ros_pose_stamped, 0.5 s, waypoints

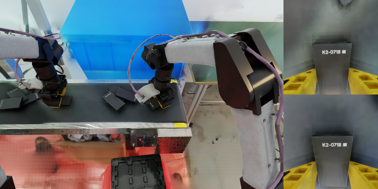R 366 -105 13, -1 0 -100, 87 49 -1, 43. L 375 289 17, -1 5 -100, 100 -6 -1, 44. Camera -53 -5 577, 62 -4 -78, -4 -100 3
right_pose: {position: {x: 0.3658, y: -0.1054, z: 0.0126}, orientation: {x: -0.505, y: -0.863, z: 0.004, w: 0.004}}
right_gripper: {position: 0.0435}
left_pose: {position: {x: 0.3753, y: 0.2887, z: 0.0166}, orientation: {x: -0.727, y: -0.686, z: -0.014, w: 0.024}}
left_gripper: {position: 0.0437}

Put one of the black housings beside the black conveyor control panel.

right_pose: {position: {x: 0.3661, y: -0.1051, z: 0.0150}, orientation: {x: -0.505, y: -0.863, z: 0.005, w: 0.004}}
right_gripper: {position: 0.0640}
left_pose: {position: {x: 0.3763, y: 0.2887, z: 0.0186}, orientation: {x: -0.727, y: -0.686, z: -0.018, w: 0.024}}
left_gripper: {position: 0.0640}
